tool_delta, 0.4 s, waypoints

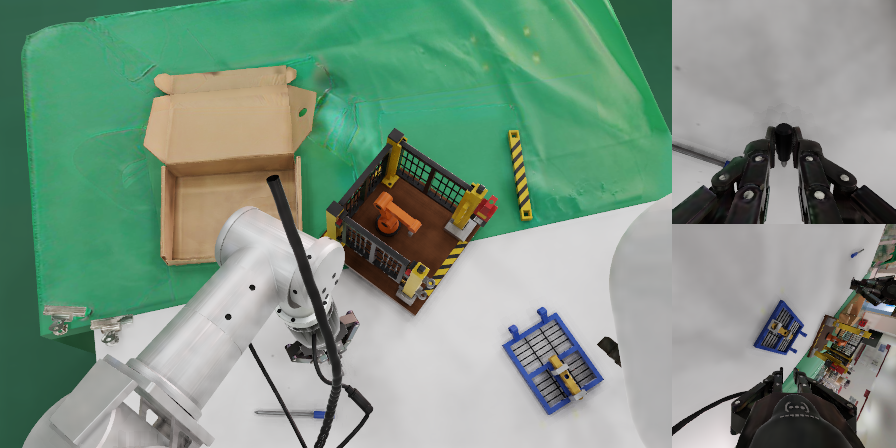R 432 906 111, -39 57 72, -68 -71 19, 22. L -5 946 104, 15 97 -18, 88 -5 47, 15. Camera 988, 0 94 33, 100 0 0

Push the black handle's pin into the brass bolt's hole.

R500500500500500500499 L447570491470517537485
